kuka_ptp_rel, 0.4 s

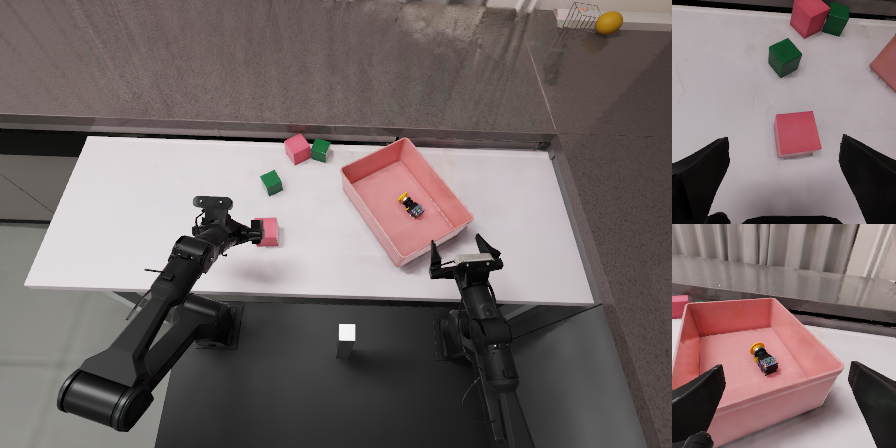R joints 7 -1 2 2 14 -6, 177 -265 169, 97 13 -19, 15 -98 9, 100. L joints -15 45 -23 1 31 -14, 207 242 160, 66 -12 -74, -7 -99 10, 89. Camera -178 21 933, 46 -1 -89, 3 -100 2

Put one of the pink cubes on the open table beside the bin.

L: PTP_REL {A1 -5.66, A2 24.01, A3 -17.19, A4 0.77, A5 16.45, A6 -10.06}
L: GRIP(89.2)
